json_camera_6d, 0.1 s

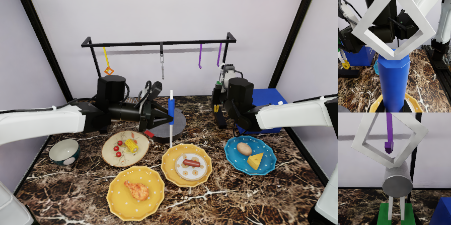R 208 -105 769, -4 -55 84, 100 -3 4, 31. L 0 13 592, 98 12 18, 6 64 -76, 18. Camera 659, -2 -76 -65
{"right": {"position": [0.208, -0.105, 0.769], "rotation": [-0.001, -0.837, -0.547, 0.999, -0.026, 0.037], "gripper": 0.031}, "left": {"position": [0.000, 0.013, 0.592], "rotation": [0.206, -0.757, -0.621, 0.058, 0.642, -0.764], "gripper": 0.018}}

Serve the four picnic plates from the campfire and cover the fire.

{"right": {"position": [0.203, -0.117, 0.782], "rotation": [-0.010, -0.831, -0.556, 0.999, -0.030, 0.027], "gripper": 0.026}, "left": {"position": [0.004, 0.014, 0.583], "rotation": [0.197, -0.747, -0.635, 0.014, 0.650, -0.760], "gripper": 0.011}}
